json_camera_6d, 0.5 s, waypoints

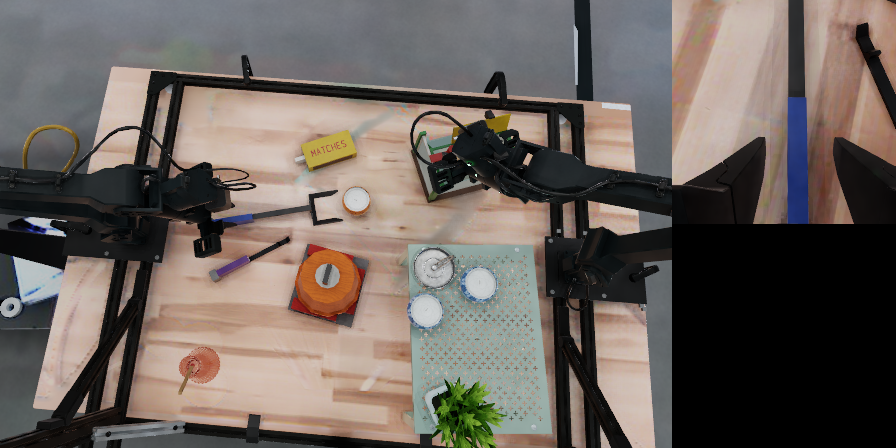R 235 -141 939, -28 -38 88, -90 41 -11, 37. L -218 -18 981, 52 13 84, 17 95 -25, 36. Camera 1005, 1 -25 -97
{"right": {"position": [0.235, -0.141, 0.939], "rotation": [0.321, 0.831, 0.455, -0.904, 0.412, -0.114], "gripper": 0.037}, "left": {"position": [-0.218, -0.018, 0.981], "rotation": [0.837, -0.271, -0.475, 0.169, 0.954, -0.248], "gripper": 0.036}}

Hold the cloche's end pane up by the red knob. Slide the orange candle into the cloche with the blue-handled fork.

{"right": {"position": [0.231, -0.146, 0.954], "rotation": [0.330, 0.829, 0.452, -0.901, 0.419, -0.110], "gripper": 0.036}, "left": {"position": [-0.218, -0.018, 0.981], "rotation": [0.837, -0.271, -0.475, 0.167, 0.954, -0.249], "gripper": 0.036}}
